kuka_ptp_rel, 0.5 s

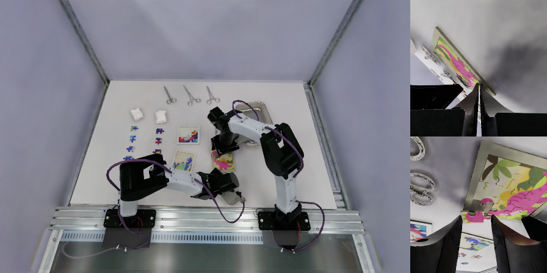R joints 36 116 84 -56 -1 105, 292 -42 29, 2 3 -100, -93 -37 -3, 36. L joints -76 109 54 -2 -29 67, 205 -48 14, 58 -33 -74, -50 57 -65, 0. Camera -176 0 942, 52 1 -86, 2 -100 0

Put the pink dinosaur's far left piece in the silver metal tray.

R: PTP_REL {A1 0.22, A2 -0.03, A3 0.23, A4 -0.22, A5 0.51, A6 -0.28}
R: GRIP(26.0)
L: PTP_REL {A1 -0.02, A2 0.10, A3 0.15, A4 -0.05, A5 -0.02, A6 -0.02}
